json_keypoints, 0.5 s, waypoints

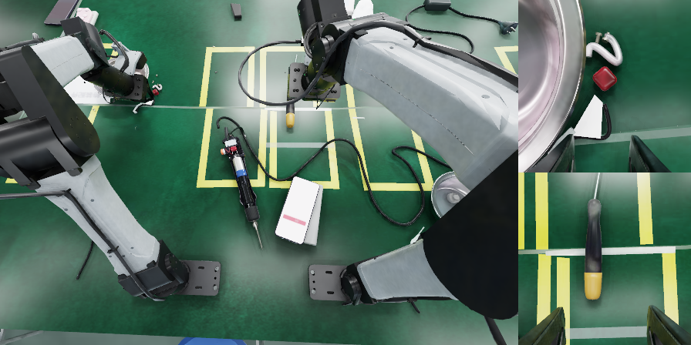R 418 -89 153, 49 2 -87, 0 -100 -3, 56. L 490 373 45, 40 -4 -91, -12 -99 -1, 36. Camera 53 4 559, 36 3 -93, 3 -100 -2
{"right": {"points": [359.0, -92.0, 256.8, 418.4, -51.5, 153.6, 418.3, -127.0, 151.5]}, "left": {"points": [441.6, 378.0, 154.2, 486.8, 345.1, 44.3, 493.6, 400.8, 44.8]}}

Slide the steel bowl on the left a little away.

{"right": {"points": [358.9, -92.1, 256.9, 418.3, -51.2, 153.7, 418.2, -127.4, 151.6]}, "left": {"points": [430.9, 391.5, 147.4, 476.5, 357.2, 38.2, 483.1, 412.8, 37.8]}}
